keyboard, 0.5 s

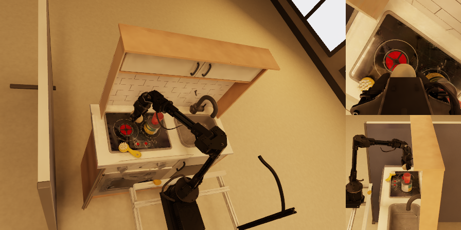R 192 813 584, -8 99 7, 65 0 76, 39. Camera 912, 32 75 58, 92 -40 0

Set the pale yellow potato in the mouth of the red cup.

> r1 w1 x12
